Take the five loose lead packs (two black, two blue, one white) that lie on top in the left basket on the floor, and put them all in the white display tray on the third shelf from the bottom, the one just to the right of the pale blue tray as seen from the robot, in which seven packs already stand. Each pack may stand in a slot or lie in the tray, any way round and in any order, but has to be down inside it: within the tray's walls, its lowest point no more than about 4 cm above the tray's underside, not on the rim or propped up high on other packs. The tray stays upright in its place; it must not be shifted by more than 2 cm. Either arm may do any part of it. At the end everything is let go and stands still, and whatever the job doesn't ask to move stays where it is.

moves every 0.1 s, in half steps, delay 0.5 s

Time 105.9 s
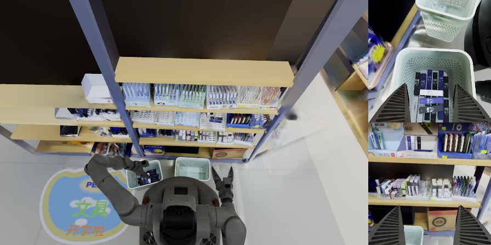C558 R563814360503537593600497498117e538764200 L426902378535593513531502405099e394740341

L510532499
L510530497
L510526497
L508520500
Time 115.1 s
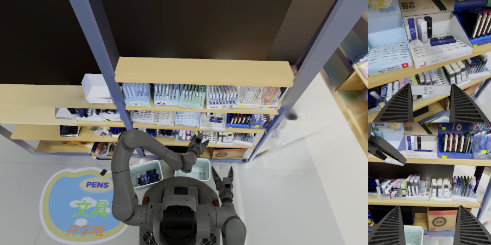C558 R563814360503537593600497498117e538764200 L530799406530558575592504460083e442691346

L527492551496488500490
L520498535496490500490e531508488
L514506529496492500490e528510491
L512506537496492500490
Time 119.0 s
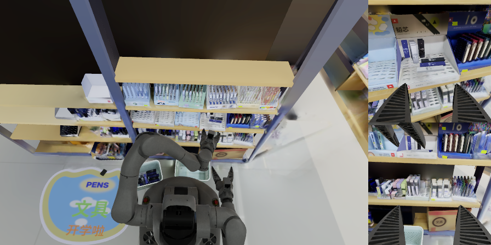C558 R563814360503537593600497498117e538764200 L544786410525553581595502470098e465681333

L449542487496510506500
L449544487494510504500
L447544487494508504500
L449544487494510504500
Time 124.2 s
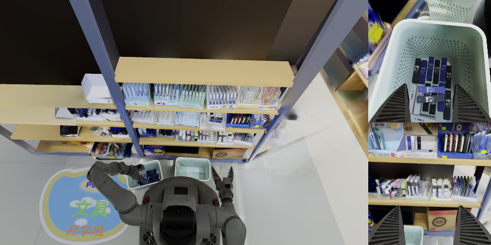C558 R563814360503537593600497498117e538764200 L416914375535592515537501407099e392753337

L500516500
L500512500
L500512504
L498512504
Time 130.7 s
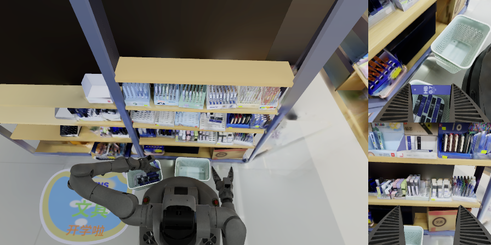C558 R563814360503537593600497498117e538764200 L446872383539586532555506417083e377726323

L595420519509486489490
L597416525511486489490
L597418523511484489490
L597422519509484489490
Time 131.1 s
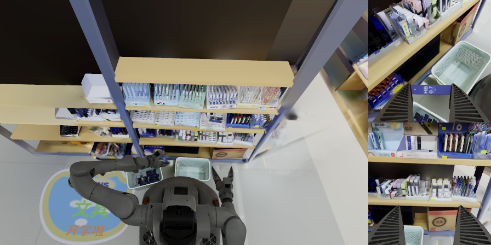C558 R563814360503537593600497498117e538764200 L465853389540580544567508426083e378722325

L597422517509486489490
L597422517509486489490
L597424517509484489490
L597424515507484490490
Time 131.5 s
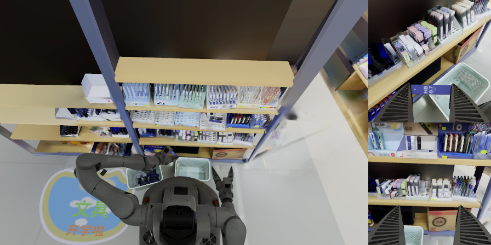C558 R563814360503537593600497498117e538764200 L481839394539575553574509434083e384718332

L595426517507486490490e648408538
L595424521509484489490e687364514
L602394539518484491490
L604394533518486491490
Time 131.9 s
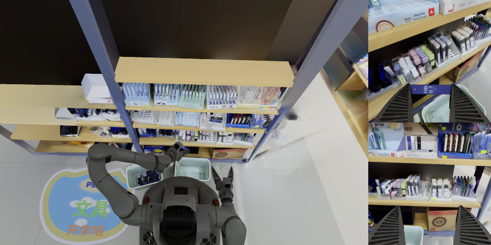C558 R563814360503537593600497498117e538764200 L499822399537568563582508444083e396715342

L600404529516486491490e642426452
L596412529514484491490e625442447
L596414529512486491490
L578440536504484494490
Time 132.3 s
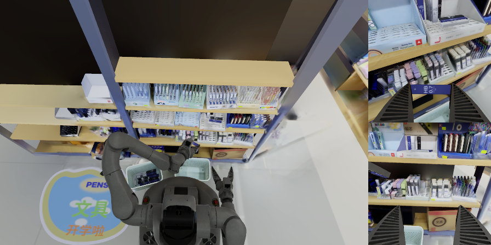C558 R563814360503537593600497498117e538764200 L518807403532563571590504456083e426699349

L556464543498482496490e570492466
L532484528498488500490e552490469
L525492527496490500490
L518506533490488503490
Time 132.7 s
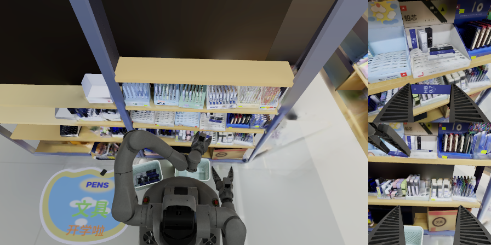C558 R563814360503537593600497498117e538764200 L536790409527555579594503467083e452686341

L516510535488488503490
L509508520492492500490
L507508514496496500490
L505510514496496500490e514508499
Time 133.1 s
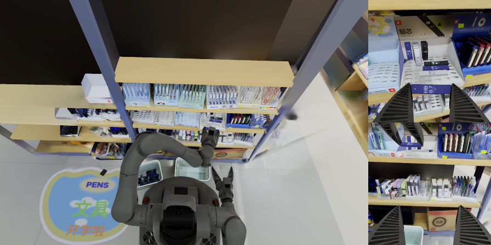C558 R563814360503537593600497498117e538764200 L546784415519555581597501477083e464684336

L505512514
L503510514498496500490
L502508508
L500508508
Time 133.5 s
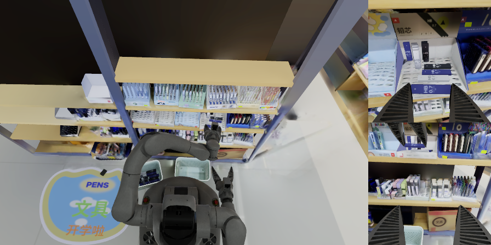C558 R563814360503537593600497498117e538764200 L548785421514559579598501483083e467687336

L498508508
L501508510
L503508510
L502506506
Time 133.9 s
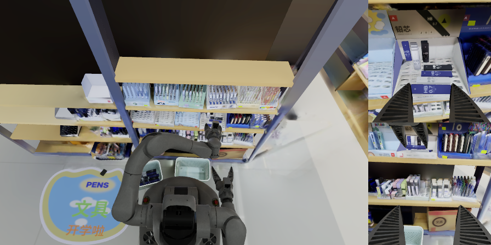C558 R563814360503537593600497498117e538764200 L549786424512561579599501484083e469688336

L502504502498500500514
L502502500498500500508e494506506
L500500500500500498507
hold
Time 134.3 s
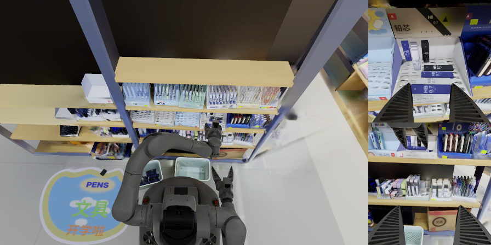C558 R563814360503537593600497498117e538764200 L549787425511561579599501485083e470690336

hold
hold
hold
hold
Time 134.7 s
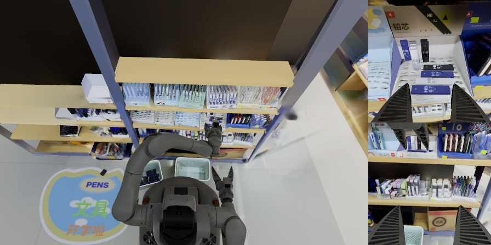C558 R563814360503537593600497498117e538764200 L549788426511561578599501485090e470690337

hold
hold
hold
L499494488
L497486476
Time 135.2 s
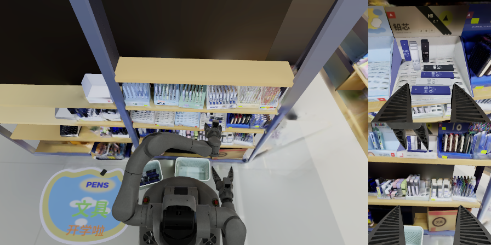C558 R563814360503537593600497498117e538764200 L549788426512561578599500485090e469690337

L494474458504504500500
L487470445508508500500
L479476445516516497500
L473486449520522495500
L458512460510520499511e483462477
L450528469502516502511e487464477
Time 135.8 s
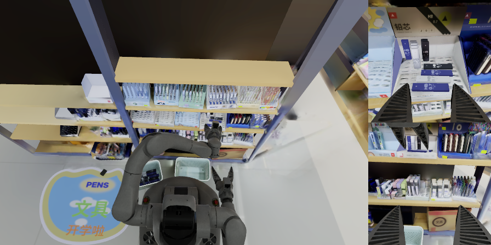C558 R563814360503537593600497498117e538764200 L549787422512561578599500484090e468689337

L447530481500512504507
L447536483496510504500
L447542485494508504500
L447544487494508506500e484492499
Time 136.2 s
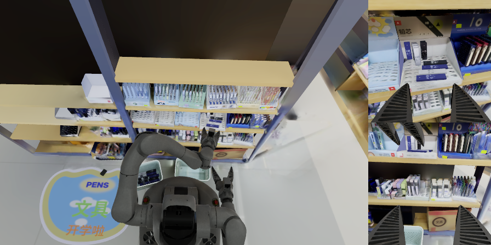C558 R563814360503537593600497498117e538764200 L544785412523553582596501473091e463683335

L449544485492510506500e486492497
L447542485494508506500
L447542485494508504500
L449544485494510504500
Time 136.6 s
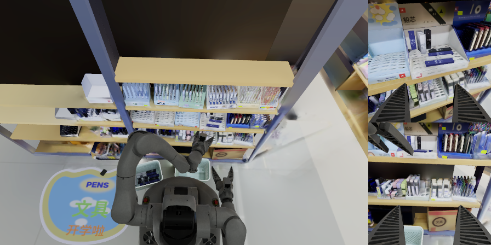C558 R563814360503537593600497498117e538764200 L534792407528555579594503465099e459679333

L447544487492508504500
L449544485492508506500
L449546485494508506500
L447548483494510506500
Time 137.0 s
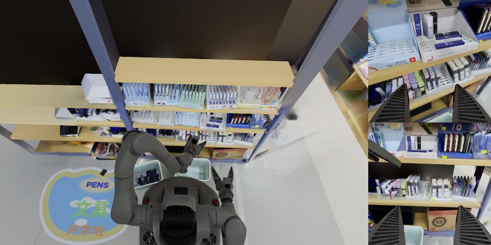C558 R563814360503537593600497498117e538764200 L523802404530560574591505459099e456678334

L449546483492510504500
L449546483492508504500
L449548483492508506500
L449548483492508506500e473520519
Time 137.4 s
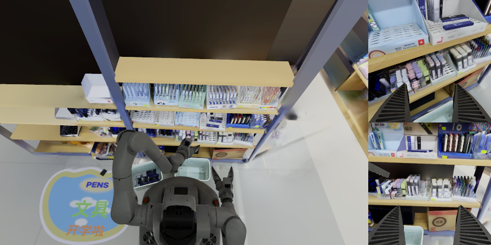C558 R563814360503537593600497498117e538764200 L512811402532564570588506453099e452680336

L449548483492510506500e467522522
L443552483492508506500
L445550485494508506500
L449548485494508506500
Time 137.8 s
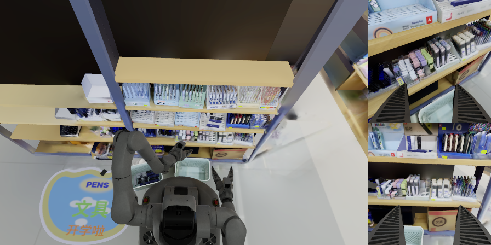C558 R563814360503537593600497498117e538764200 L502820399534569564585507448099e449682339

L449546487494508504500e455526518
L449546487492510504500e443526519
L439552487492506506500
L443550487492508506500
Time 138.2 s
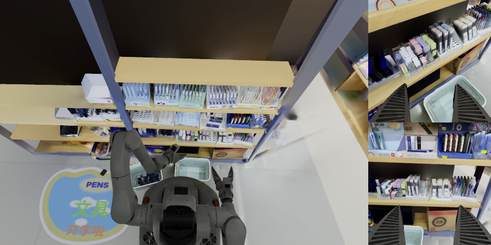C558 R563814360503537593600497498117e538764200 L491830395535573559581508442099e444686343

L435552487492506506500e370540497
L433552490492504506500e379542488
L435552489492504506500
L439552487492506506500
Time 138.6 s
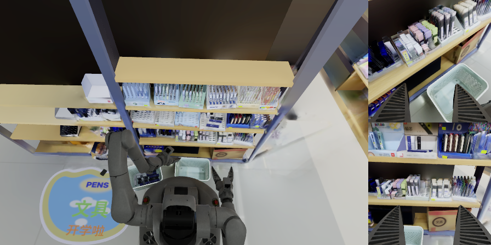C558 R563814360503537593600497498117e538764200 L482839392536577553576508436099e435692346

L437552485492506508500e425538478
L435554483492506508500e429538476
L437552485492506506500
L437552485492506506500
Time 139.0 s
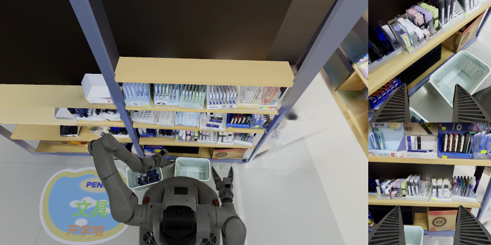C558 R563814360503537593600497498117e538764200 L471848389536580547572508431099e414699345

L437552485492508506500e457534482
L437552483492508506500e457536480
L437552485492506506500
L439552485492506508500
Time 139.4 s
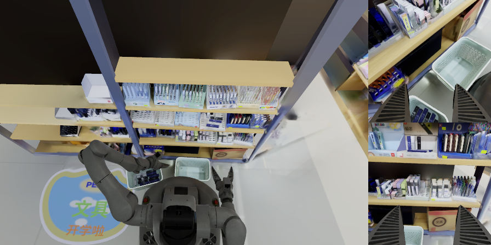C558 R563814360503537593600497498117e538764200 L460858386535584542568508427099e401706342

L437552483492508508500e471534484
L437552481492510508500e463540478
L431554482492506506500
L435554481492506506500
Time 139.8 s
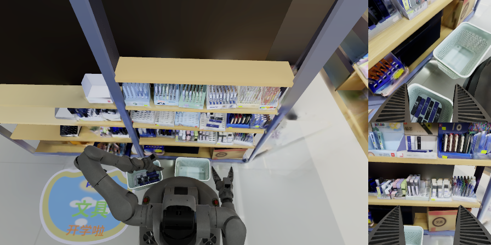C558 R563814360503537593600497498117e538764200 L451866383535586536563507423099e394711339

L441550483492508506500
L441550481492508506500e475540483
L441552483494508508500e471544476
L429558476492504508500
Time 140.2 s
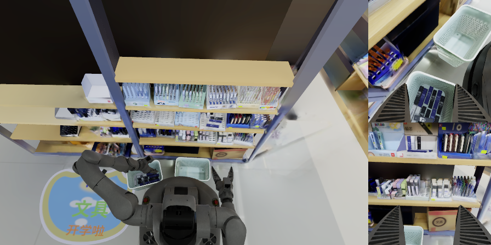C558 R563814360503537593600497498117e538764200 L439877380533590529557506418099e389718337

L434558473490506509500
L445554485492508506500
L453558488494508504500e494554492
L455564484494506504500e491560488
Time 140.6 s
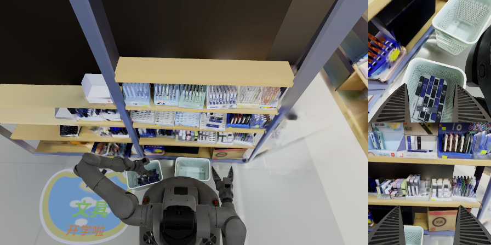C558 R563814360503537593600497498117e538764200 L429885378532592524551504414099e388724336

L446576469492502506500
L456578472492504506500
L479572487496504502500
L487568489
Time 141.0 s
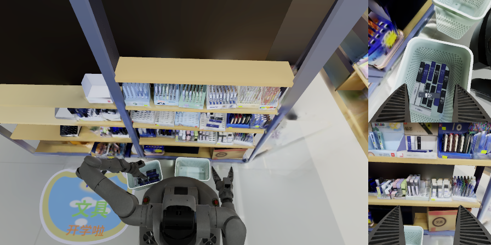C558 R563814360503537593600497498117e538764200 L418895375529594518548502412099e387731336

L491550486
L495540490
L498536496
L500532498
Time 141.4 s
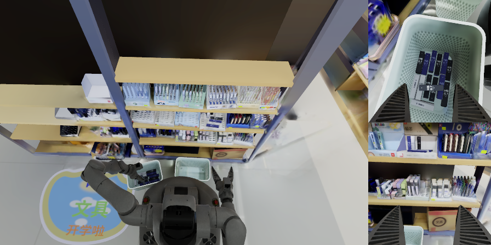C558 R563814360503537593600497498117e538764200 L411909374527595514544501410099e388744336

L500526496
L500520498
L500516500
L500514500
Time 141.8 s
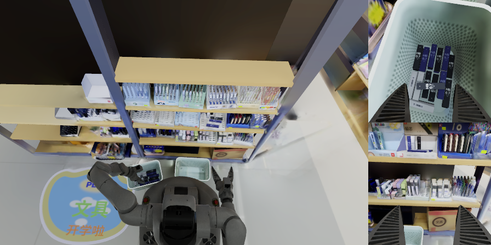C558 R563814360503537593600497498117e538764200 L409918372527595514544501410099e392753337

L500512502
L500512502
L500512502
L500510502
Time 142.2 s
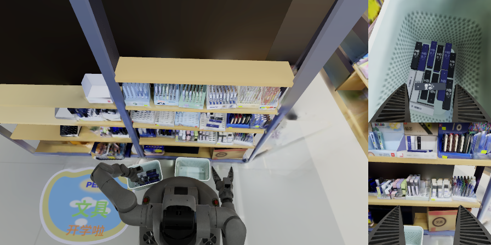C558 R563814360503537593600497498117e538764200 L409923372527595513544500410099e395759337

L500506502
hold
hold
L500498504
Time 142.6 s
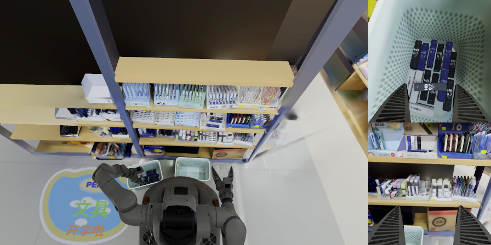C558 R563814360503537593600497498117e538764200 L409925372527595513544500410099e396761337

L500498504
hold
L500512504
L500524504
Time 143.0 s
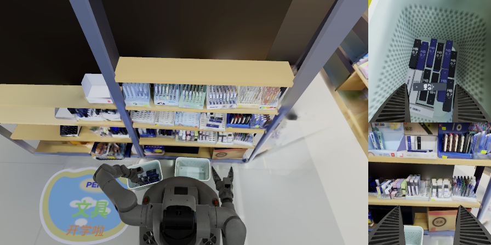C558 R563814360503537593600497498117e538764200 L409926371527596513544500410099e397763337

L502536496
L500540494
L502536492
L502530492
L502520494498500502500
L500514494
L498508496500498502460
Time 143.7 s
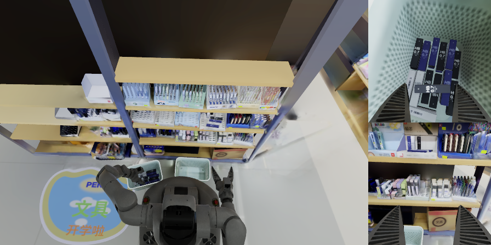C558 R563814360503537593600497498117e538764200 L409931373527595514544501410099e400768337

L494506496500498502460
L496502496498500500477
L496502494498500500477
L496502496500500502477
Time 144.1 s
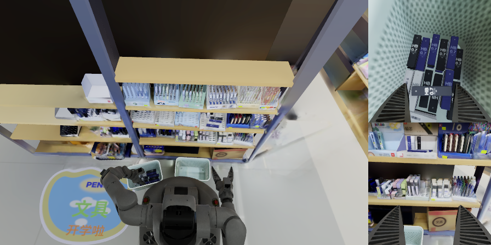C558 R563814360503537593600497498117e538764200 L410935373527595514544501410099e404774335

L498492496
L496482494
L492456498
L492434500
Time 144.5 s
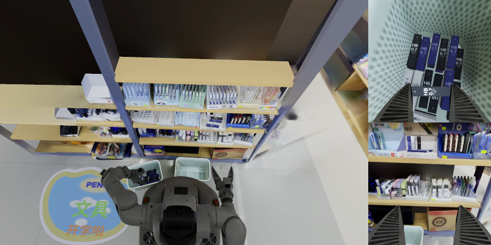C558 R563814360503537593600497498117e538764200 L409936373526596513544500410083e404774335

L492410506
L495396510
L495394514
L495396516
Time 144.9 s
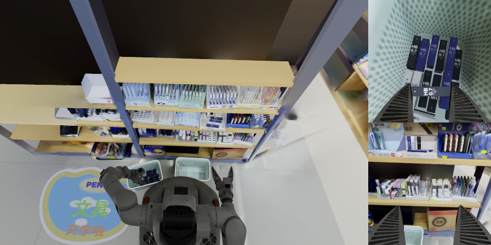C558 R563814360503537593600497498117e538764200 L410934373526595514545501410083e403772336

L495412514
L497426512e458440466
L496450506e466464468
L494470502
